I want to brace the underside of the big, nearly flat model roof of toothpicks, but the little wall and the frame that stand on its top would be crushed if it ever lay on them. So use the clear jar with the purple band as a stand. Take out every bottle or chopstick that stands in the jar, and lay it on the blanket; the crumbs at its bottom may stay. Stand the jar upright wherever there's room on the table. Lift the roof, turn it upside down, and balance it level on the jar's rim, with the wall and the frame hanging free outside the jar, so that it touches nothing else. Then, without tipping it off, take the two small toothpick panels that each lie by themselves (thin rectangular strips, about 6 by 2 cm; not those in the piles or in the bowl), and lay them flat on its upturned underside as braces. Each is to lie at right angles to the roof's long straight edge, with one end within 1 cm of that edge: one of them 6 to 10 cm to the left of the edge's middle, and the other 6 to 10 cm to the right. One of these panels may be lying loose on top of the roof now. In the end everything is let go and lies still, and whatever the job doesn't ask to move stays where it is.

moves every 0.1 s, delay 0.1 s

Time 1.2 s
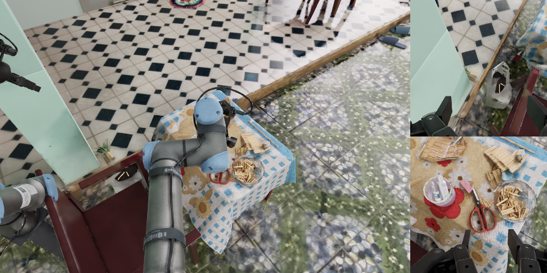C551 R512699401516593534592499460043 L331669447522587543590499457088

R476532558497500502495
R476531557
R476531557498500501500
R478533556498500501500
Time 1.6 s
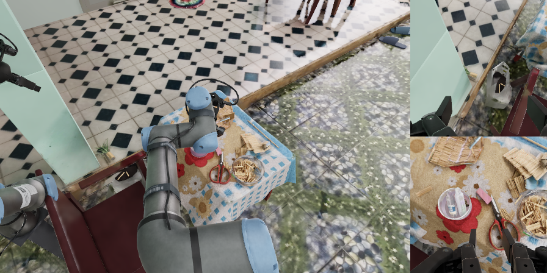C551 R503710422514594531592500460034 L331669447522587543590499457088

R479535555497500501500
R485538545
R489539538
R498541525
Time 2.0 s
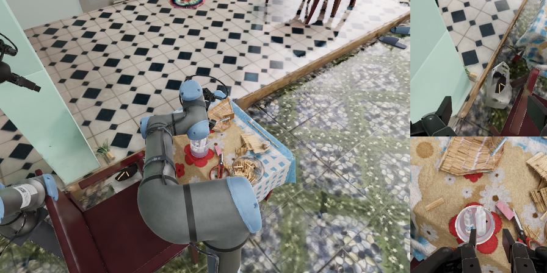C551 R497724440513595528592499460034 L331669447522587543590499457088

R501542520
R504534511
R503527508
R502513503
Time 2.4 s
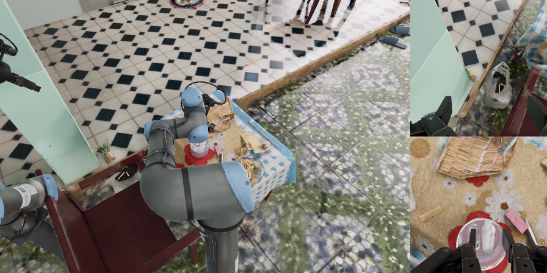C551 R497737447513595529592499460034 L331669447522587543590499457088

R501506501
hold
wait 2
R502507501499498501500
R503514503499496501500
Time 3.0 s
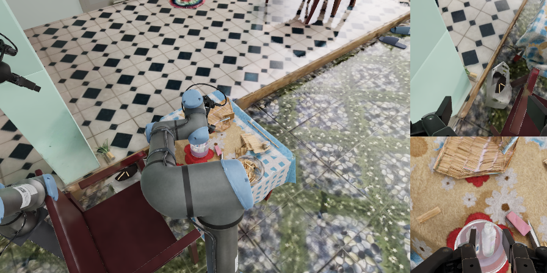C551 R497739448513595528592499460034 L331669447522587543590499457088

R504519505500496501500
R502517506
R502516504
R501514504
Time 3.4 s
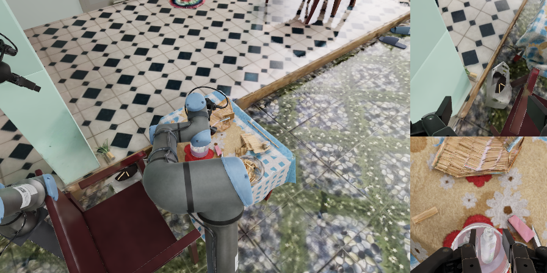C551 R498745449511595529593500463034 L331669447522587543590499457088

R501509502
R501505501
hold
hold
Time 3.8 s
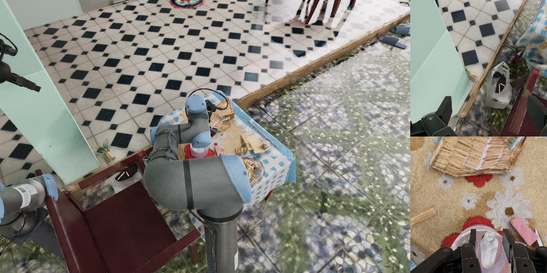C551 R498748450511595529593500463034 L331669447522587543590499457088

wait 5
R500500500500499500466
R500499500500499500466
R500499500500500500468
R500499500500500500485
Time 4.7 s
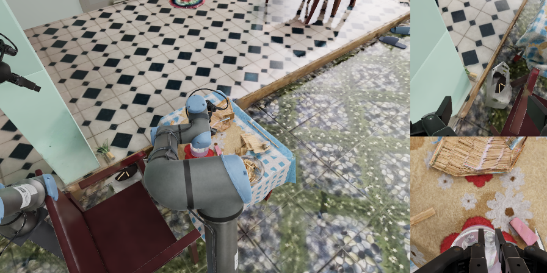C551 R499748450511595529593500464015 L331669447522587543590499457088

R500499500500500500486
R500499500500500499486
R500499500500500500486
hold
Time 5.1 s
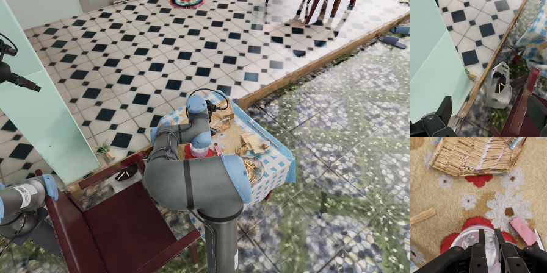C551 R499748450511595529593500464014 L331669447522587543590499457088

R499490500
R500481500
R500468501
R499462501
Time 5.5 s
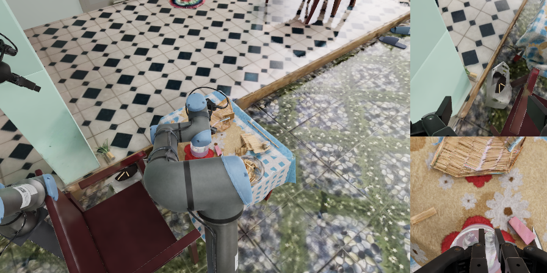C551 R499745450511595528593500464014 L331669447522587543590499457088

R499454501
R499449501
R500456501
R500466501
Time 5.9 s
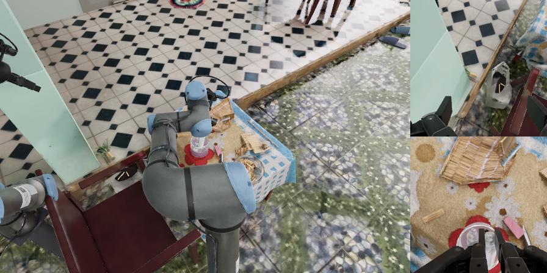C551 R499729450511595528593500464014 L331669447522587543590499457088

R500483500
R500491500
R500497500
R500497500
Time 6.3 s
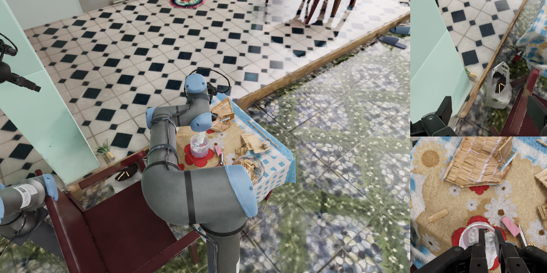C551 R499724450511595528593500464014 L331669447522587543590499457088

R500497500
R500497500
R500497500
R500498500
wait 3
R501503498496502502490
R503506495493504505490
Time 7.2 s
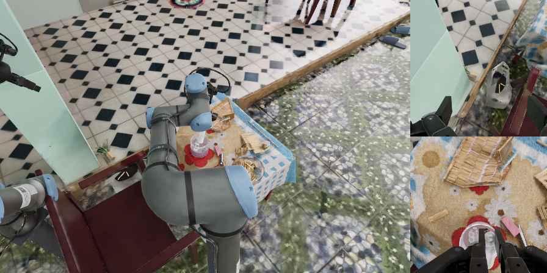C551 R499723450511595528593500464014 L331669447522587543590499457088

R506511491486507509490
R508516488482509512490
R510519485476512516490
R511522482474513518490
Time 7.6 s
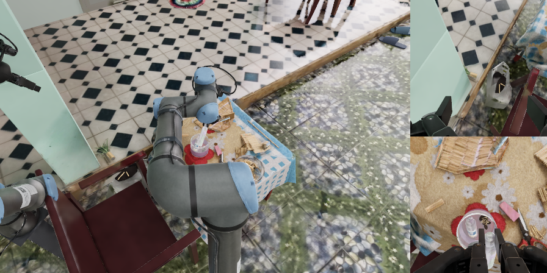C551 R501726446501599510589504455014 L331669447522587543590499457088

R512522481472514519490
R511523481472514518490
R511526482472514518490
R511529482473514518490
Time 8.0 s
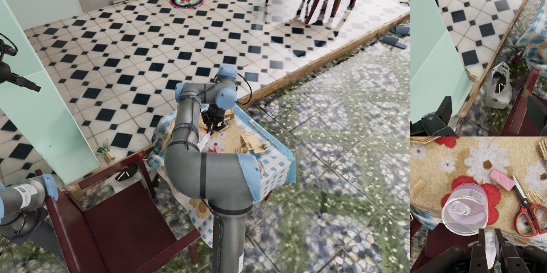C551 R505734439476595478579505439014 L331669447522587543590499457088

R511537484476512516490
R510543485480510514490
R507550490488506508490
R504552494494503504490
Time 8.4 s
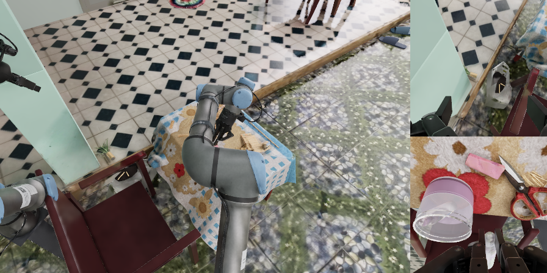C551 R509747434455579458568501427014 L331669447522587543590499457088

R502547497
R502540497
R501528498
R500522498
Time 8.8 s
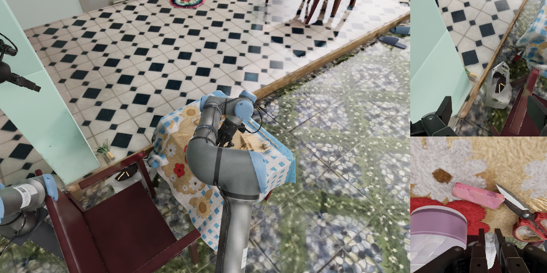C551 R510762433452577457567500426014 L331669447522587543590499457088

R500516499
R500515499
R500510499
R500506498
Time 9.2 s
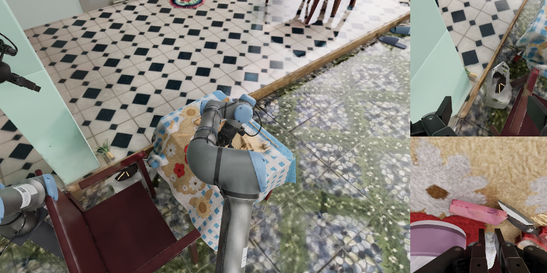C551 R510766432452577457567500426014 L331669447522587543590499457088

R500503498
R500503499
R500502500
R500502500
R500502499
R500502499
R500502499
R500502500
R500502500
R500502500
R500502499
R500502499
R500502499
R500502499
R500502499500500500514
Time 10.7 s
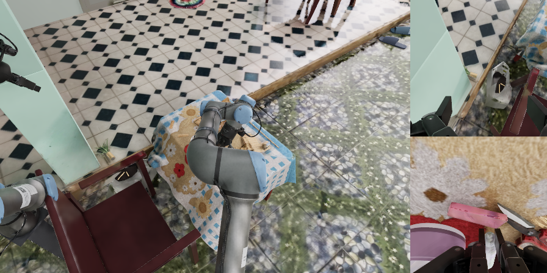C551 R510767432452576457567500426014 L331669447522587543590499457088

R500501500500500500513
R500501500500500500513
hold
R502491502
